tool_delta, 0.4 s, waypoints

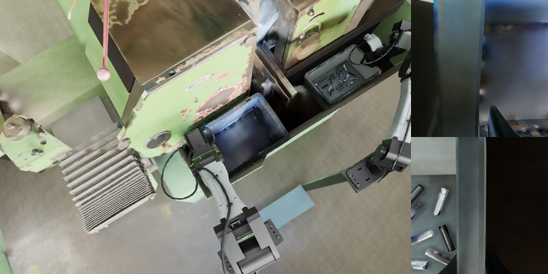R 600 1199 649, -26 94 21, 84 12 52, 12. L -97 953 171, -13 96 23, 85 -1 53, 15. Camera 1274, -10 96 25, 99 10 0

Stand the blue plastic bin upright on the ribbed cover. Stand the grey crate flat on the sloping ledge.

R524493445503510501488 L535509421493506500485
